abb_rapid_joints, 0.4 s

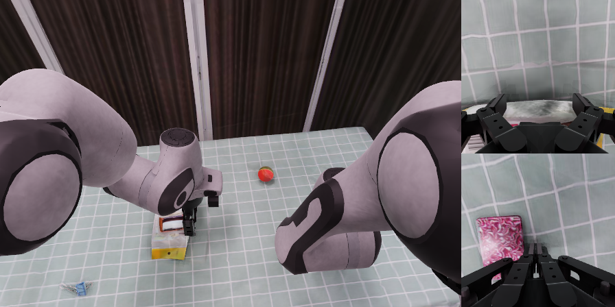R joints -2 7 1 -165 -2 172 52, 340 -253 20, 0 0 -100, -99 11 0, 1. L joints -13 21 -8 -137 8 157 18, 455 57 25, -2 1 -100, -100 3 2, 85. Camera 9 -36 809, 66 -2 -75, -4 -100 -1
T_ROB_R: MoveAbsJ [-2.0,6.8,1.1,-165.4,-2.1,172.1,52.4], vmax, fine, tool0;
T_ROB_R: g_MoveTo 1.3;
T_ROB_L: MoveAbsJ [-13.5,21.4,-8.3,-137.0,7.5,156.8,18.5], vmax, fine, tool0;
T_ROB_L: g_MoveTo 84.8;

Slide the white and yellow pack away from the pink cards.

T_ROB_R: g_MoveTo 0.0;
T_ROB_L: MoveAbsJ [-6.7,19.0,-8.1,-141.3,7.4,160.1,27.4], vmax, fine, tool0;
T_ROB_L: g_MoveTo 84.9;
